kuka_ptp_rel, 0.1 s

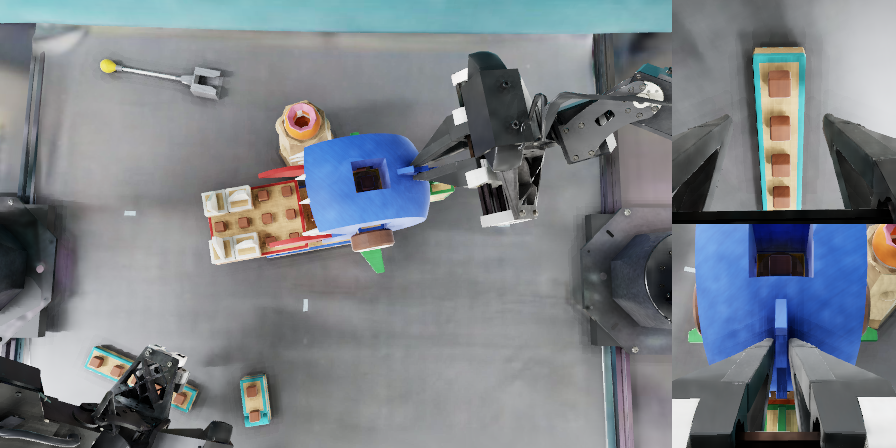R joints -34 -17 37 -135 -44 110, 110 -118 212, -13 70 -70, 98 19 0, 6. L joints -31 1 37 0 37 -10, -166 202 54, -2 0 -100, -93 36 2, 51. Camera -13 -23 721, 12 0 -99, 2 -100 0

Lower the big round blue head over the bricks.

R: PTP_REL {A1 -0.04, A2 0.13, A3 0.31, A4 0.32, A5 0.26, A6 -0.49}
R: GRIP(0.0)
L: GRIP(49.1)
